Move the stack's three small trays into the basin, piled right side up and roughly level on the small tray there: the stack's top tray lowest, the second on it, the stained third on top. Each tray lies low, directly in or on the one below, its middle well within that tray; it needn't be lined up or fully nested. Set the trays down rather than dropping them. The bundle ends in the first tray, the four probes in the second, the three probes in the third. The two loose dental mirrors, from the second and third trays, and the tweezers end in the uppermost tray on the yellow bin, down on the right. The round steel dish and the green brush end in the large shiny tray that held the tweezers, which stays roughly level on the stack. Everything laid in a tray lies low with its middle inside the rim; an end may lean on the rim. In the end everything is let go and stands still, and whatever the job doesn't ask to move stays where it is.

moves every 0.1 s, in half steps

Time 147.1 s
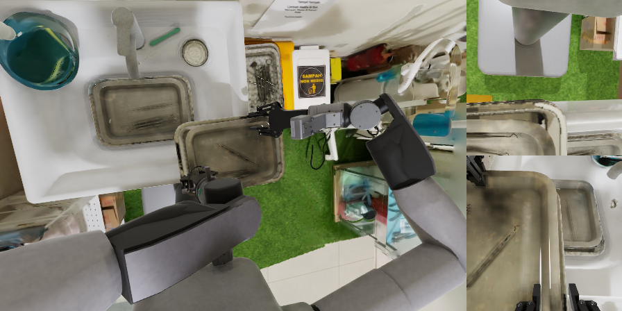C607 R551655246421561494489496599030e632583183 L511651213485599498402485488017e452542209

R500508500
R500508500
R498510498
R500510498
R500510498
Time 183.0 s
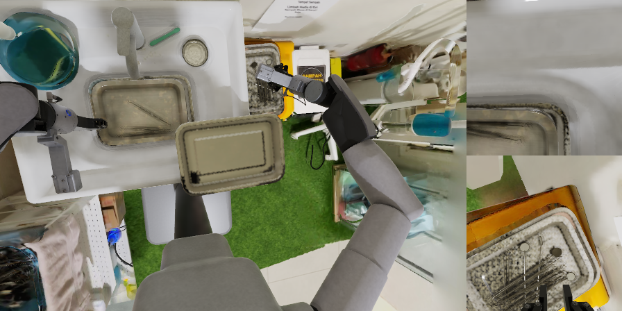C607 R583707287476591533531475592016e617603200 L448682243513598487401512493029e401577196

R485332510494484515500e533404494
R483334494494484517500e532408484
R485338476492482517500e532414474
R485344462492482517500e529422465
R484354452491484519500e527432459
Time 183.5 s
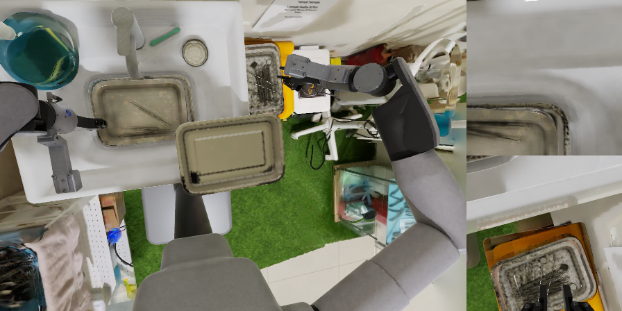C607 R577668279457588518519490598016e625582195 L448682243513598487401512493029e401577196

R483366441491484519500e526442455
R484380437494482517500e524452453
R486396440496484516500e520464456
R487412444496486514500e517474462
R488430452496488512500e512482469
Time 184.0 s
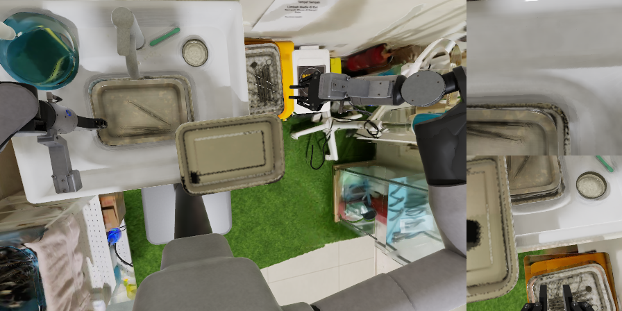C607 R573642263442582504506499600016e630572184 L448682243513598487401512493029e401577196

R490448466497490508500e509488479
R497470479499494504500e504494486
R499488494e503498492
hold
hold
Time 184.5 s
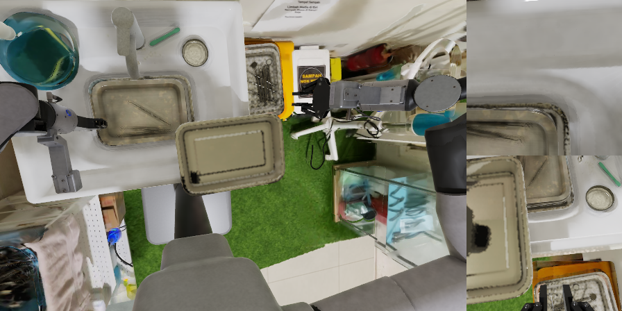C607 R572637259440580501502500600016e631570183 L448682243513598487401512493029e401577196

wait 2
R499502504e497498506
R495510520499500492500e487494524
R489522541498502484500e473488549
R474532557497500477500e456488571
R459542567497500473500e440492587
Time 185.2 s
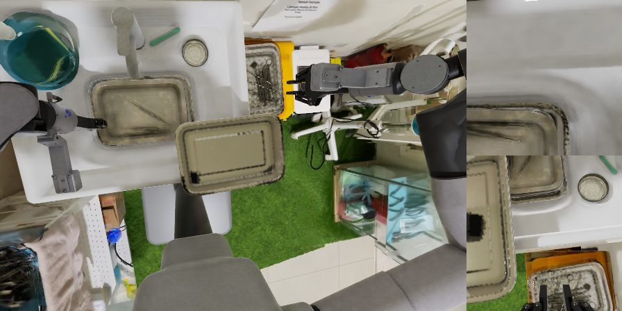C607 R568641268450587501503501600016e624569192 L448682243513598487401512493029e401577196

R436552574499498474500e425500597
R414560573499496474500e408512601
R391570566499494476500e396526599
R370576554500494482500e387538590
R358580536500494486500e385546576
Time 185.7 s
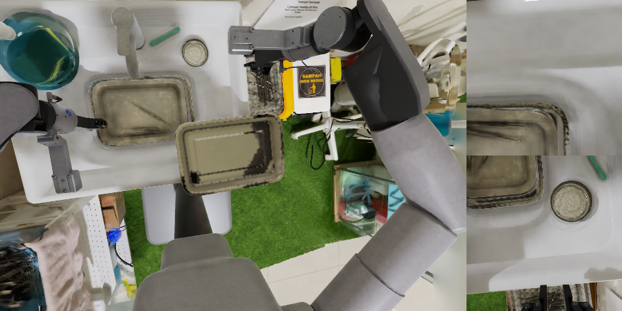C607 R547655284468595501501499600016e603572214 L448682243513598487401512493029e401577196

R357578518500494488500e387552560
R359572500499494492500e396552543
R376560490499494496500e410548529
R407546486e431538517
R443528491e459524509
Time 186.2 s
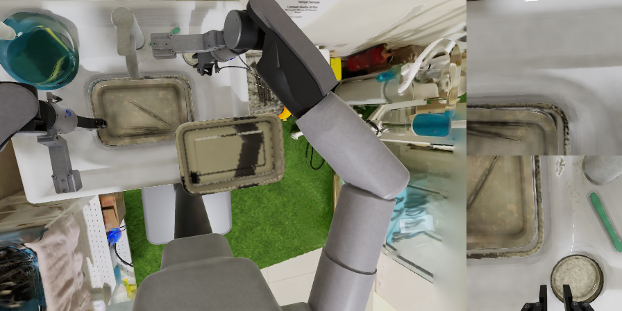C607 R515671285474597499497500600016e579584224 L448682243513598487401512493029e401577196

R476514495e481512504
R496504501
hold
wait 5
R504510501
R510522501
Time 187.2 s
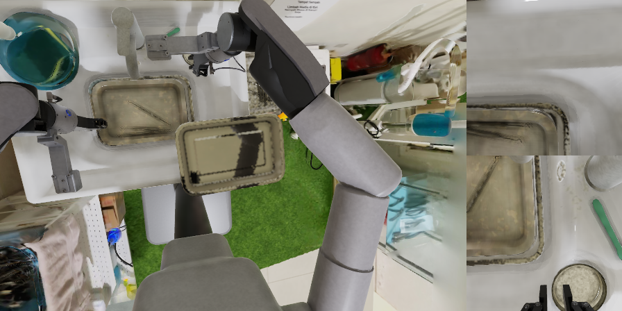C607 R514673285474597500497500600016e578585224 L448682243513598487401512493029e401577196

R512528500
R516530500
R516530498
R516530498
R514524500
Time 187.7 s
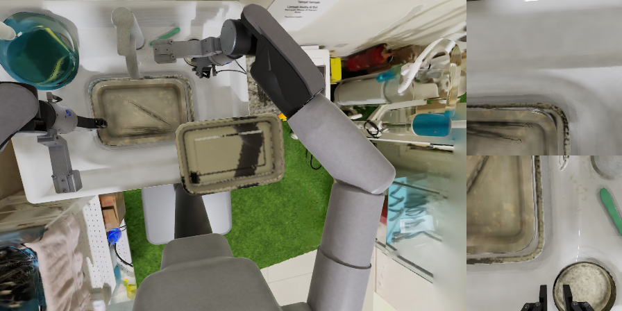C607 R516679285474596500497500600016e578589224 L448682243513598487401512493029e401577196

R510526499
R504528501
R502520498
R501512496
R502508498
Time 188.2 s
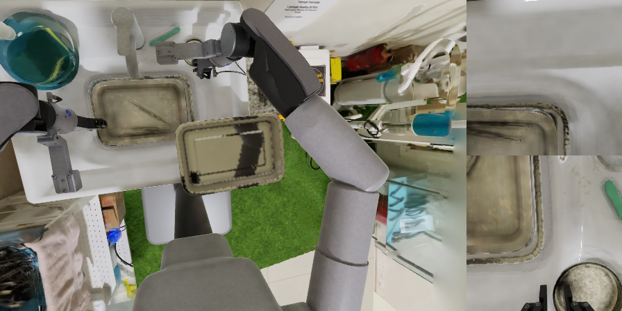C607 R517684285474597500497500600016e578591224 L448682243513598487401512493029e401577196

R502506498498500500483
R502504500498500500483
R502502500500500500493
R501504496
R499492494
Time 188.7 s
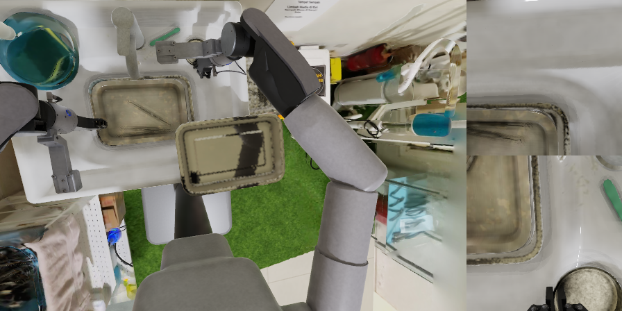C607 R517684285474597500498500600003e577591224 L448682243513598487401512493029e401577196

R495480491
R493472493
R493468495
R493466495
R493466495
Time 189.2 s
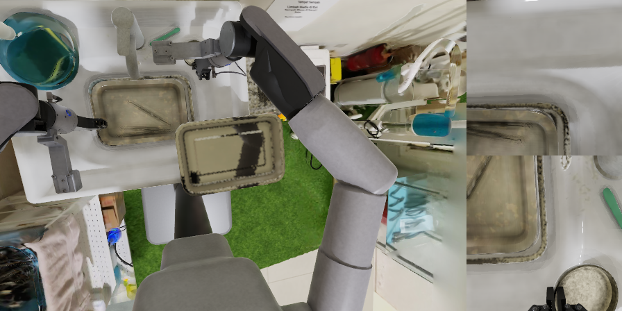C607 R516678284474597499498500600002e579588224 L448682243513598487401512493029e401577196

R491466495
R493468495
R494476497
R498488500
R498494500
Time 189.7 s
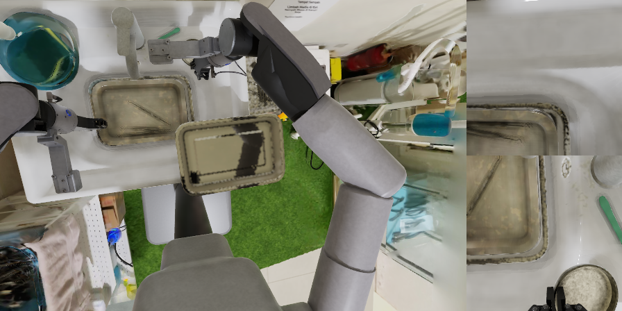C607 R514673283474597499497500600002e580585224 L448682243513598487401512493029e401577196

hold
hold
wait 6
R500498498e502498500
R503490494e508490499
R505478491502498500499e519478496
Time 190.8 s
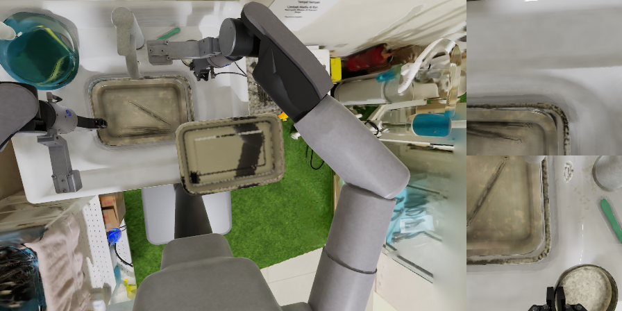C607 R514671282473596499497500600002e582583224 L448682243513598487401512493029e401577196

R510468485504498501499e531466492
R514460474506500501499e542458487
R519454464e549452482
R523450450e551448476
R524450441504500501499e556444469
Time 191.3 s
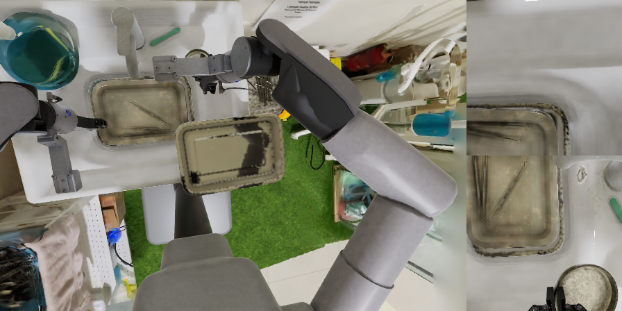C607 R517660272472596502497498600002e592573219 L448682243513598487401512493029e401577196

R527452429e559444463
R533458418e560448457
R532462409500500498499e559452453
R533466401e555458451
R531470399498500498499e553464448
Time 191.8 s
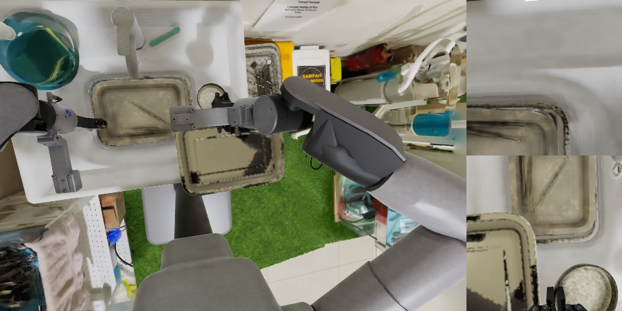C607 R524651249473596502498498600002e606561209 L448682243513598487401512493029e401577196

R529476401e547472450
R524482406498500498499e542478453
R523486414e536484458
R519490430498498500499e529488463
R515494447e519492474
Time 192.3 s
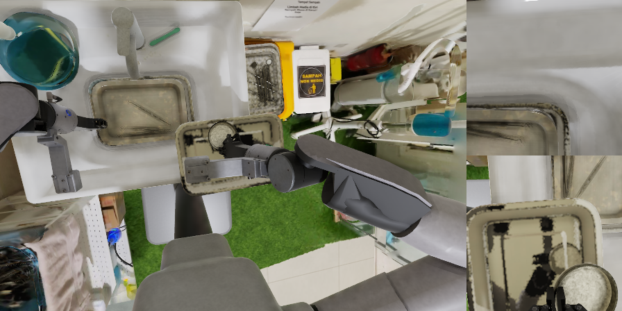C607 R528647229473596499497500600002e615556199 L448682243513598487401512493029e401577196

R510498471e512496485
R506500489e502500496
hold
hold
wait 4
R499526496e496512512
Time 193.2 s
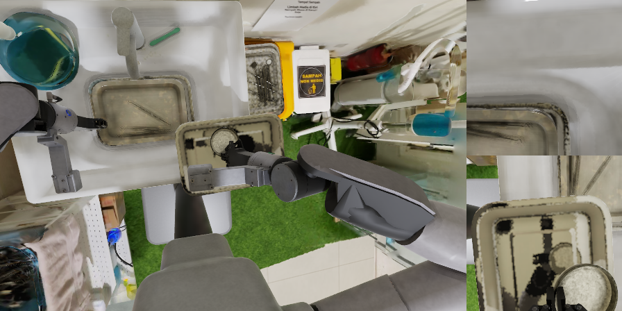C607 R530647225474596500497499600002e617557197 L448682243513598487401512493029e401577196

R496582481500500498499e496546530
R494624455e497576542
R493606445492498499499e498570532
R495552463492498501499e498536514
R496512487
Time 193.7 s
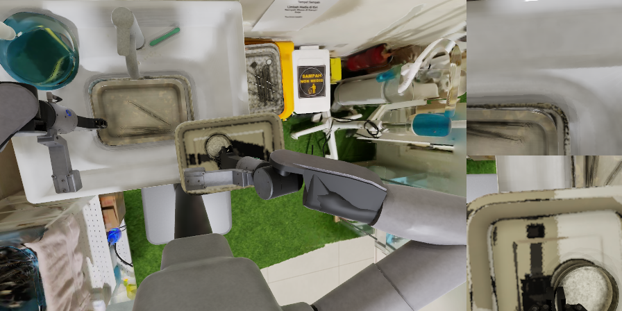C607 R529666220474597500497499600002e616567203 L448682243513598487401512493029e401577196

R499504492
R499504494
R499504494
R499504494
R499504494
R499504494
R499502494
R499502494
R501502496
R501502496
R501502496
R501502496
R501502496
R501502496
R501502496
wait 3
R501502496500500500528
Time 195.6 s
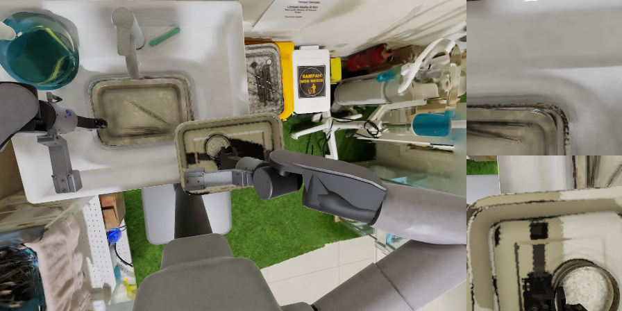C607 R529666219474597499497500600005e616568203 L448682243513598487401512493029e401577196

R500502498500500500528
R500498502500500500521
R501498506502500500505
R501498508
R499496508
R499496508
R499484508
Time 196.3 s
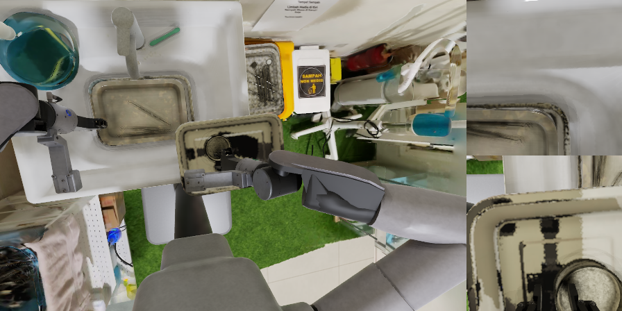C607 R529666218474597498497502600029e616568203 L448682243513598487401512493029e401577196

R499472508
R498464512
R498464512
R496464512
R497464510e497470490
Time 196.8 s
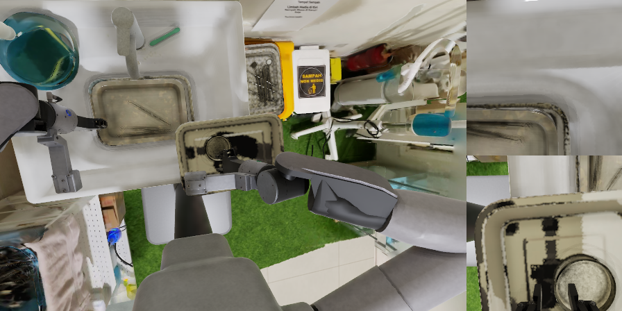C607 R529659218474597497497502600029e617565201 L448682243513598487401512493029e401577196

R498464512e497468490
R500464512
R499476510
R499488508
R499494506
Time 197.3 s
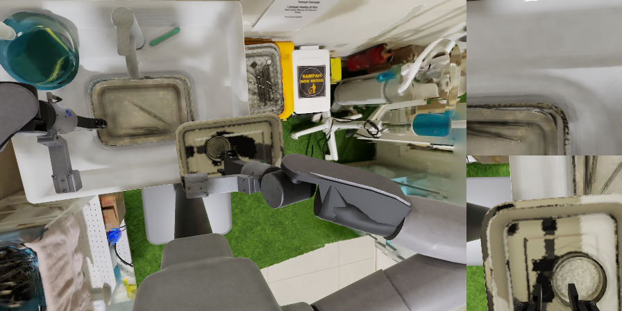C607 R529655218474597498497501600029e617561199 L448682243513598487401512493029e401577196

R499494508
R499494508
R499494508
R499494508
R499494508
R499496506
R499498504
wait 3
R497500506e498500502
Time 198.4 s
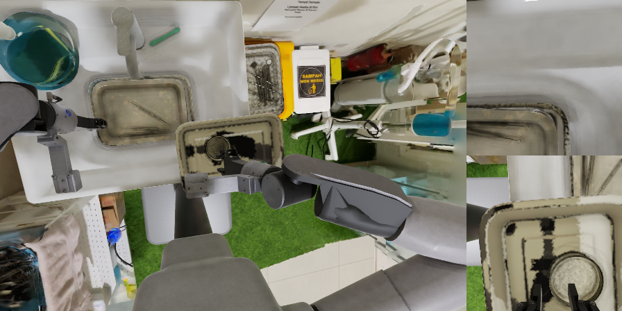C607 R529654219474597499497500600029e617560199 L448682243513598487401512493029e401577196

R494500517e493502507
R487500537502502502500e488504515
R479500554503504504500e485506520
R471500569505504507500e479510525
R465500582507502509500e474514531
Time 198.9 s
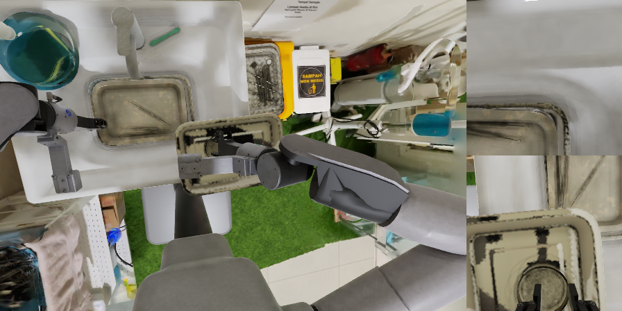C607 R525653230471596503499497600029e614561202 L448682243513598487401512493029e401577196

R460500594507504509500e469518534
R455500601507506511500e463524540
R450500606506504513500e460528541
R449502610506504513500e456534541
R447502610506506513500e452538542
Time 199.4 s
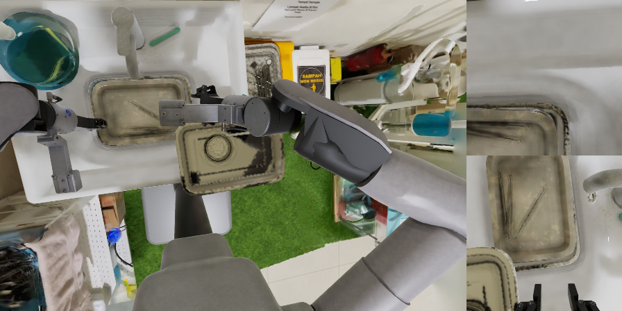C607 R512652260461591512504488599029e604568213 L448682243513598487401512493029e401577196

R446506608504506515500e448544540
R446510606504506515500e447548537
R451516600502506514500e445554533
R454520591502506514500e444556529
R461528584500508514500e445558523
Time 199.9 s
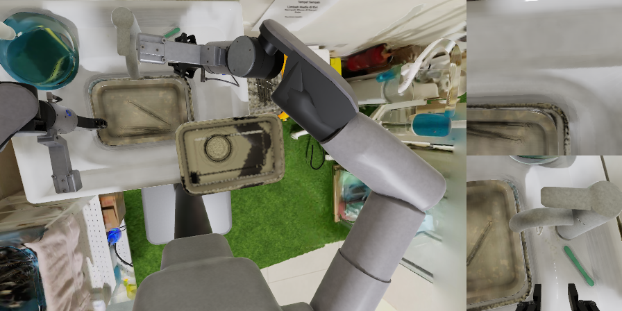C607 R501653285451585519510484598029e592579220 L448682243513598487401512493029e401577196

R466534574498508514500e445558519
R473542565496510512500e446558515
R481548552494510511500e448558509
R485554540494508511500e451556506
R492558531493508509500e453552502
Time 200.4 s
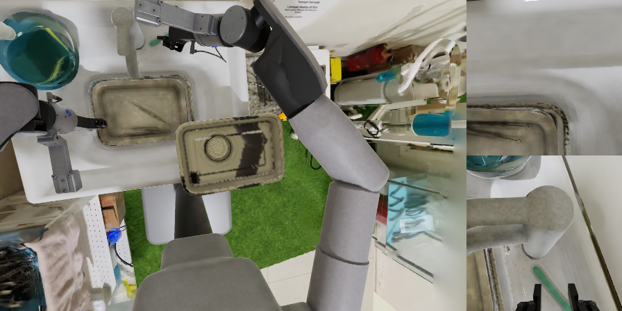C607 R495663302444580521519488597029e578593224 L448682243513598487401512493029e401577196

R495560522491508507500e456548498
R496558514491508505500e460542497
R499554506494506503500e468536496
R500544500494504503500e476528495
R500534498494504503500e482520496
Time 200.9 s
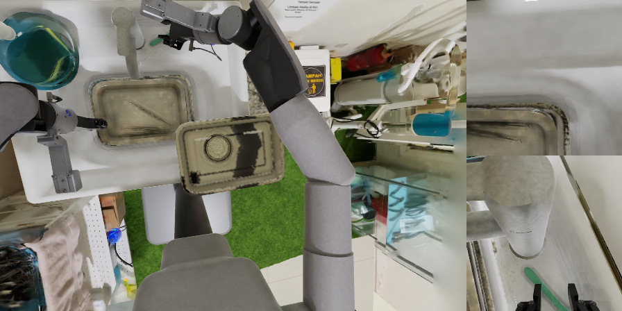C607 R496675306442579520525494597029e570602223 L448682243513598487401512493029e401577196

R498522498e490514497
R499512496e496506498
R497504496
R498504498
hold
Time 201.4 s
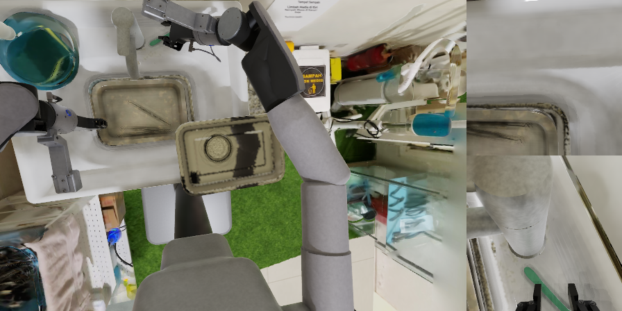C607 R495676305442579520526495596029e569603223 L448682243513598487401512493029e401577196

hold
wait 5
R501512496504492499500
R499524492510482499500
R501526492508484497500
R503526494502494498500
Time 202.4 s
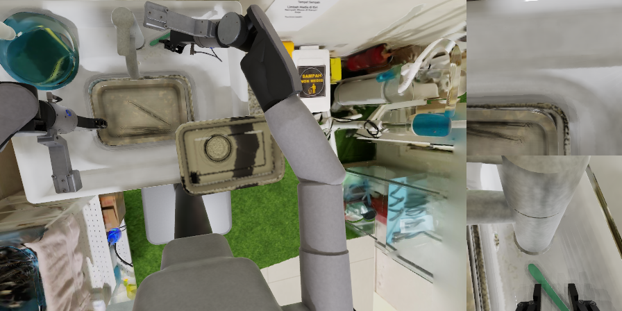C607 R495680304440578519517490598029e567604222 L448682243513598487401512493029e401577196

R501524496
R501524492
R499520490
R499510492
R501506494
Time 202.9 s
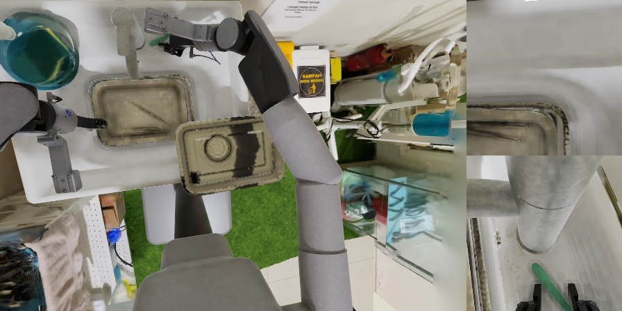C607 R495683303440578519517489598029e567606222 L448682243513598487401512493029e401577196

R502510496498500498470
R502512496498500498471
R502510498500500498483
R502506498500500500492
R504496497500500500492
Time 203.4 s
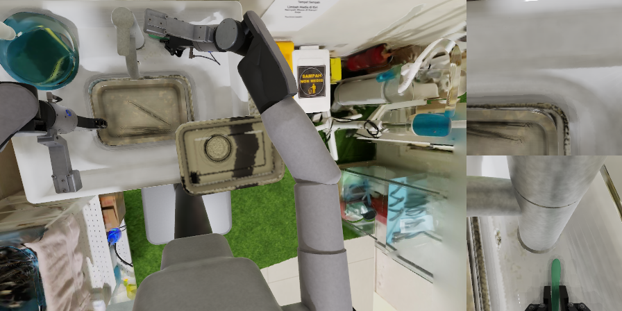C607 R495684303440578518516490598008e567606222 L448682243513598487401512493029e401577196

R509484493500500498492
R511474495
R508466499
R508466499
R508466499
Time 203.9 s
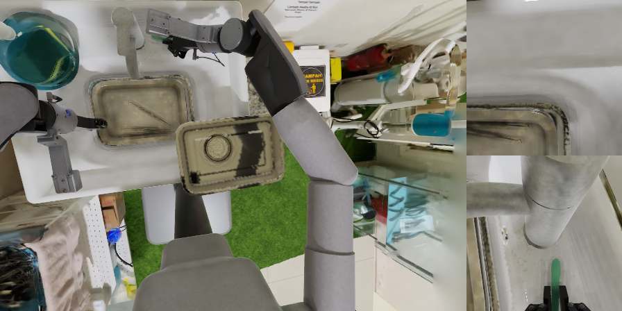C607 R497679301441579518516490598008e574603222 L448682243513598487401512493029e401577196

R508466499
R506464499
R504474501
R502486502
R500494502
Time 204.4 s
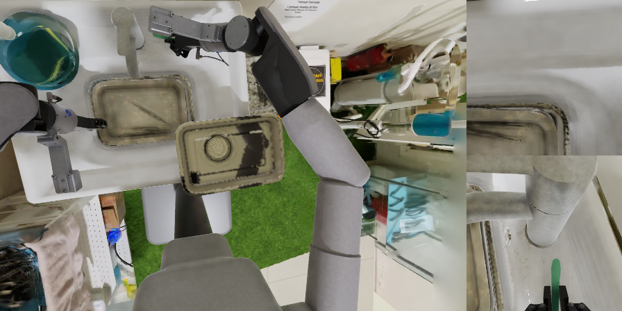C607 R498674300441579518516489598008e578601222 L448682243513598487401512493029e401577196

R500494502
R500496502
R500496502
R500496502
R500496502
R500496502
R500496502
R500496502
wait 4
R504498501e502500500
R516496498e516496498
R537492493e535492494
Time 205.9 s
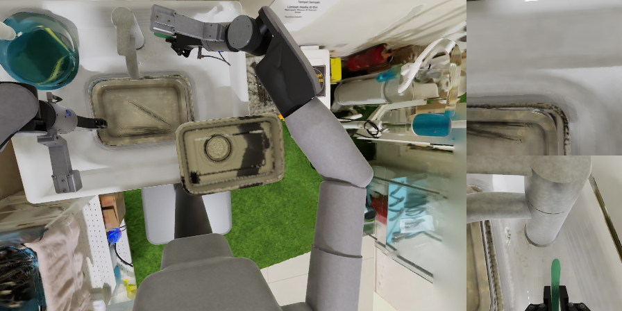C607 R500672300440578518516489598008e581600222 L448682243513598487401512493029e401577196

R556488489498500498492e554486489
R573484483e569482485
R582478474498502498492e582478476
R594476462499504496492e593474466
R597474450e599472454
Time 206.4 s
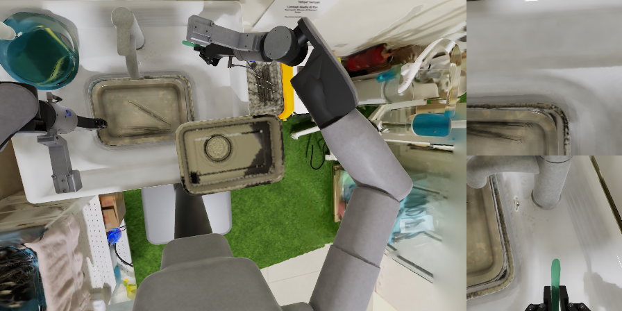C607 R519667293442580518518490598008e600595215 L448682243513598487401512493029e401577196

R597472438496502498492e598472444
R594472426494502497492e595472434
R588470413496502499492e593470421
R581472404496504499493e588472413
R570472396494504501492e579476407
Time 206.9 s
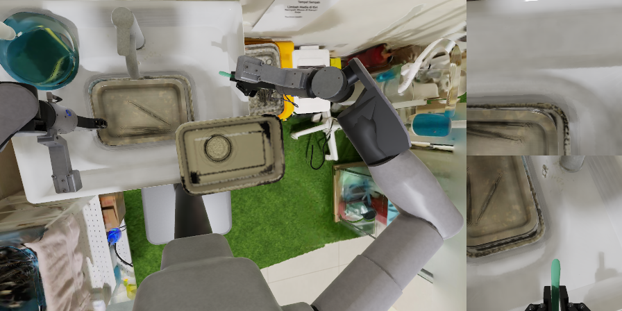C607 R540659272443581516520494598008e623588197 L448682243513598487401512493029e401577196

R556470392494502503492e567478404
R546474395496502501492e557482403
R534476397496502503492e547486405
R522478406496502503493e536490412
R515482417498504504493e526492423
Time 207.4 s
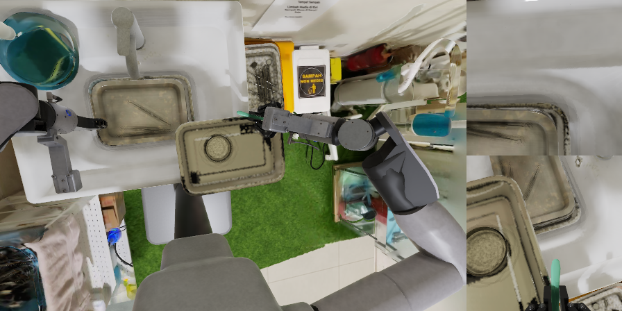C607 R549652247441580514522499598008e635585175 L448682243513598487401512493029e401577196

R507484430e518496436
R505488448498500502493e510498453
R502494472e505500474
R501498490e501500490
R501502496
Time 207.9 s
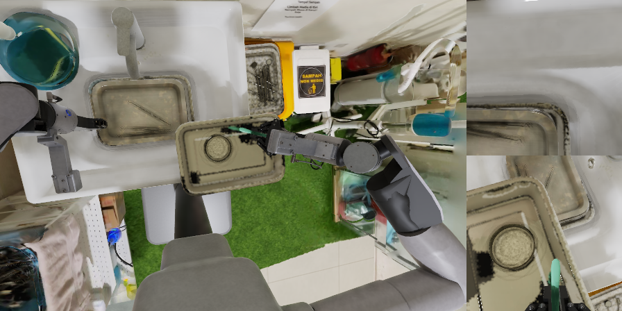C607 R550650239440579514523500597008e637584166 L448682243513598487401512493029e401577196

R501504496
R500504498
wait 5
R503512494e501502496
R508536487e501506490
R511562475e502508482
R515576464e503508478
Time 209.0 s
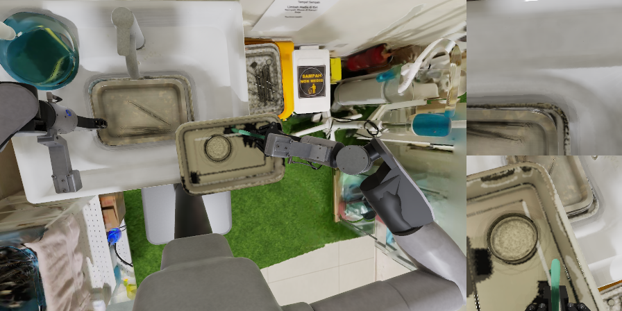C607 R551657237440579515522499597008e637585165 L448682243513598487401512493029e401577196

R514570457e503506478
R510548467e502502484
R505522480e501500492
R501504494
hold
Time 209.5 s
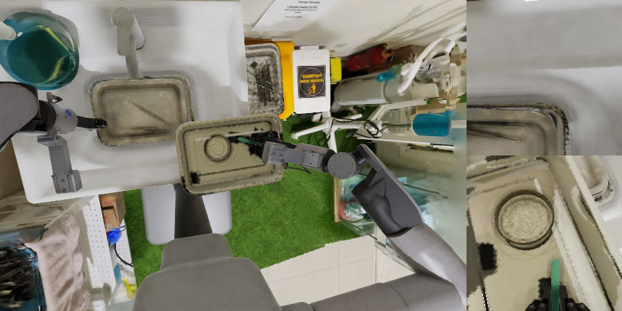C607 R553667231440579514523500597008e638586162 L448682243513598487401512493029e401577196

hold
hold
R498498500500500500515
R500498500500500500515
R500500500500500500511
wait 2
